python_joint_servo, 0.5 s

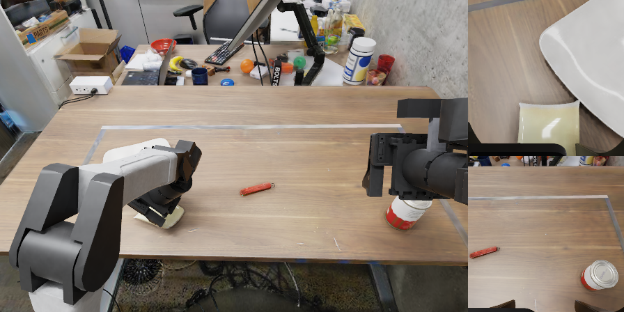R joints 0 71 71 -41 0 1, 334 -248 236, 76 0 -65, -1 -100 -1, 74. L joints -13 122 86 -49 -40 -82, 412 228 13, 21 61 -77, 94 -33 0, 60. Camera 21 19 641, 69 2 -73, 2 -100 -2
right.servo_j([0.000, 1.237, 1.237, -0.710, -0.001, 0.014])
right.gripper.move(0.074)
left.servo_j([-0.235, 2.131, 1.496, -0.854, -0.697, -1.440])
left.gripper.move(0.060)

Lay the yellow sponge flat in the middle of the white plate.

left.servo_j([-0.192, 2.090, 1.775, -1.128, -0.677, -1.335])
left.gripper.move(0.048)
